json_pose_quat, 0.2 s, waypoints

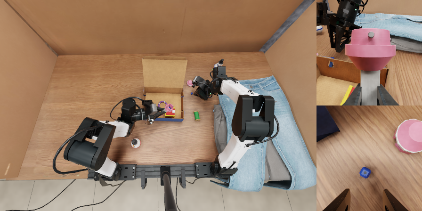R 426 -205 45, 28 41 -87, 82 -57 0, 30. L 282 0 135, 17 -97 -18, -98 -17 0, 16. Camera 43 25 826, 36 0 -93, -3 -100 -1
{"right": {"position": [0.426, -0.205, 0.045], "rotation": [0.118, -0.857, -0.447, -0.227], "gripper": 0.030}, "left": {"position": [0.282, 0.000, 0.135], "rotation": [0.412, 0.590, -0.493, 0.489], "gripper": 0.016}}

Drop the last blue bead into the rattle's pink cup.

{"right": {"position": [0.428, -0.194, 0.042], "rotation": [0.062, -0.942, -0.290, -0.161], "gripper": 0.031}, "left": {"position": [0.281, 0.000, 0.134], "gripper": 0.000}}
